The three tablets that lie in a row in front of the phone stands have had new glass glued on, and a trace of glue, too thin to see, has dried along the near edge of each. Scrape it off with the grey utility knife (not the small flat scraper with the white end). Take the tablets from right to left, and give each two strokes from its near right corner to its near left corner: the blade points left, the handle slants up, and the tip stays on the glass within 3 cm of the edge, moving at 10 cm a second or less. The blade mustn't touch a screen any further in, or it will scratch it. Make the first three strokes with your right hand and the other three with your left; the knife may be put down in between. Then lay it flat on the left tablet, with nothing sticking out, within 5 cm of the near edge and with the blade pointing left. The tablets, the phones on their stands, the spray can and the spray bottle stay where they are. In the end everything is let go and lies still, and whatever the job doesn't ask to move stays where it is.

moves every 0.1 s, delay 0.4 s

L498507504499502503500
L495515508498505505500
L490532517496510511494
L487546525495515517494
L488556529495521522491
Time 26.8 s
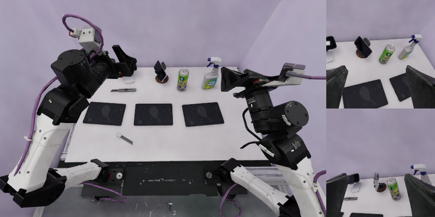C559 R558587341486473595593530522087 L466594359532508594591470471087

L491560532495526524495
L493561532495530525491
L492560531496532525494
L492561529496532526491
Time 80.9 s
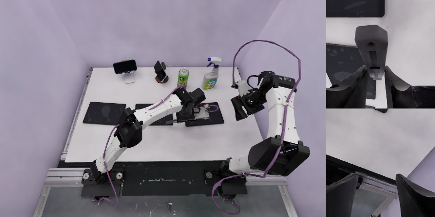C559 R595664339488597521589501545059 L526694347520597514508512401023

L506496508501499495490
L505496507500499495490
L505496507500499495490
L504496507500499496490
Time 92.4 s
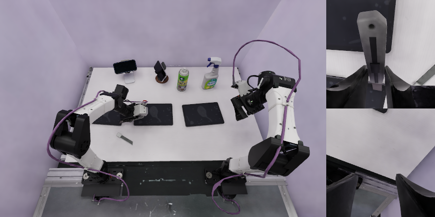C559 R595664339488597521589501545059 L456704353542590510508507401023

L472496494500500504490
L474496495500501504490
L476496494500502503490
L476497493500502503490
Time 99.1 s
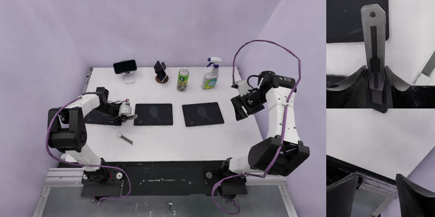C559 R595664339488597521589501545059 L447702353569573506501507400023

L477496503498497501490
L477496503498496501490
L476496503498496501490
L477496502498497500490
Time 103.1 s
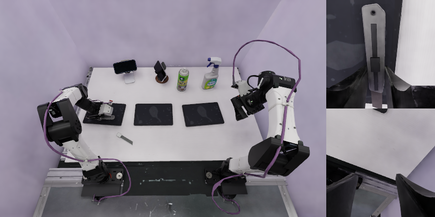C559 R595664339488597521589501545059 L409707357538592503496504400023

L501506493496501502490
L501503493496501502490
L501502492496501502490
L501501492495501502490
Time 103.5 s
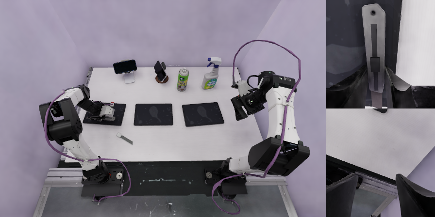C559 R595664339488597521589501545059 L409709357536593502494504400023

L501501492495501502490
L502501492495501501490
L503500492496501501490
L502499493497501500490
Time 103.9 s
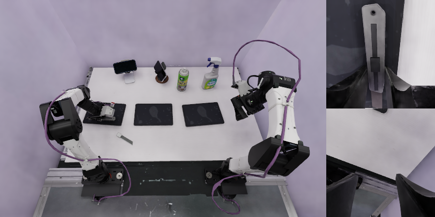C559 R595664339488597521589501545059 L409710357536593502494505400023

L501499496
L501499497
hold
hold
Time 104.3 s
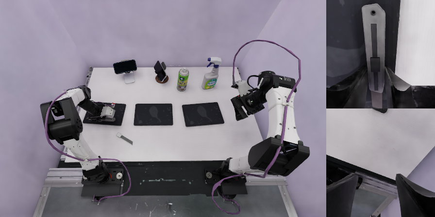C559 R595664339488597521589501545059 L409711356535594499493502400023

hold
hold
L500499501500500500514
L500498500500500500512
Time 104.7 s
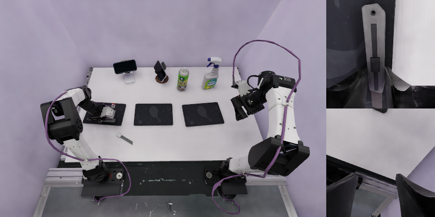C559 R595664339488597521589501545059 L409711355535594498493500400023

L500498500500500500537
L499498501501500500527
L499498502501500500519
L499498502
L499498502
L499498502
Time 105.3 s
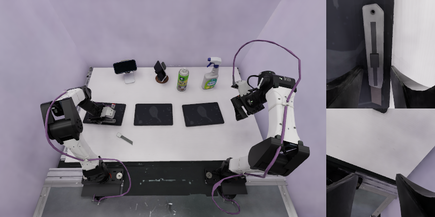C559 R595664339488597521589501545059 L409711354535594497493500400050

L499498502
L499492502
L499485501
L499466500
L499449501
L499433497503500501500
L499426490
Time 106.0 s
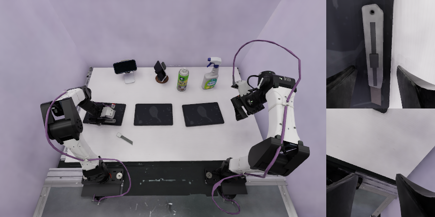C559 R595664339488597521589501545059 L409711354535594496493499400060

L500438483
L501452479
L501473482497499499500
L500486487497499499500
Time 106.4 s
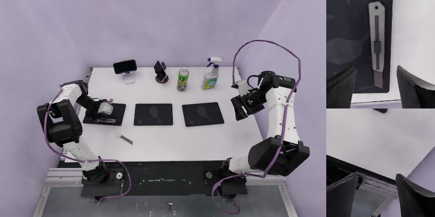C559 R595664339488597521589501545059 L409698355534594499492501400060

L498492494
L497494499
L496494501
L496494502
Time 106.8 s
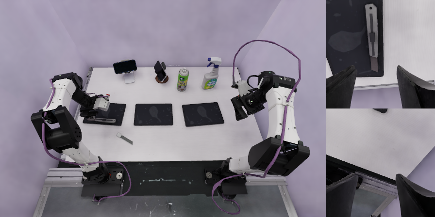C559 R595664339488597521589501545059 L410685351535594498492501400060

L496494503
L498496502
L499497501
hold
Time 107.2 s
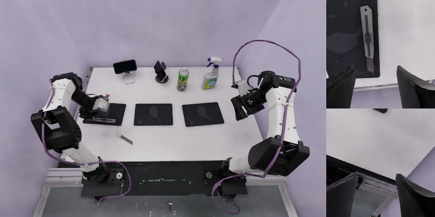C559 R595664339488597521589501545059 L410684349535593496492499400060

hold
hold
hold
hold
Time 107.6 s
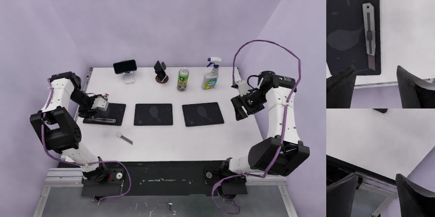C559 R595664339488597521589501545059 L410683350535594498492500400060

hold
hold
hold
hold
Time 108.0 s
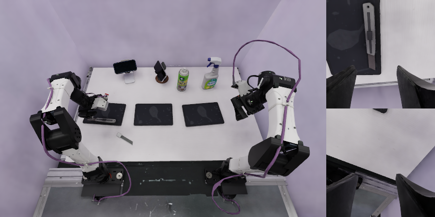C559 R595664339488597521589501545059 L410683350535594498492501400060

hold
hold
hold
hold
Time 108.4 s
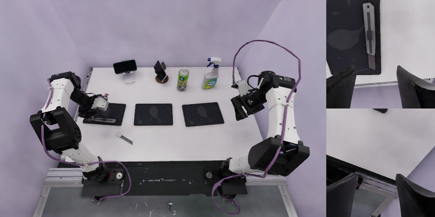C559 R595664339488597521589501545059 L410683350535594498492501400060

hold
hold
hold
hold
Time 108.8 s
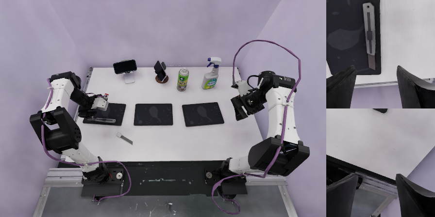C559 R595664339488597521589501545059 L410683350535594498492501400060

done
